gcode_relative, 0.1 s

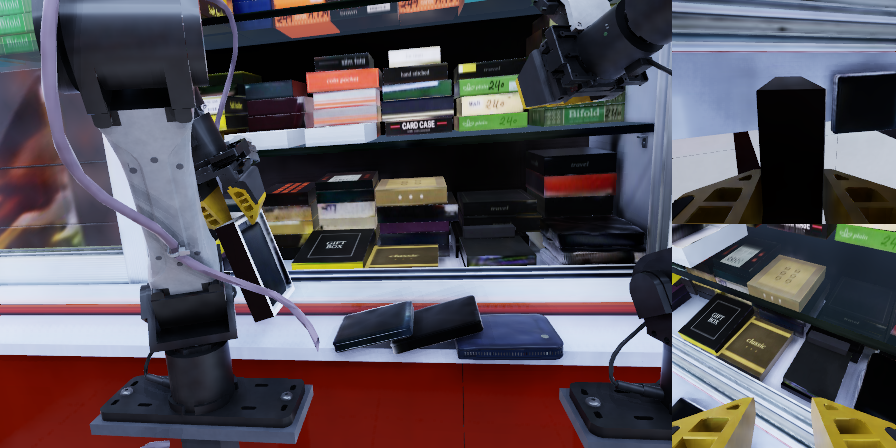R 187 -141 265, 80 44 -42, 47 -88 -1, 28. L 151 229 145, 19 -30 -93, -2 -95 31, 27. Camera -409 8 257, 96 17 -21, 15 -99 -8

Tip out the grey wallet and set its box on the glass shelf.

T1 G91 G1 X5.5 Y-8.9 Z2.5 A-0.4 B0.6 C-3.6 S28.5
T2 G91 G1 X1.1 Y-1.6 Z-6.3 A1.3 B-0.1 C0.4 S25.6
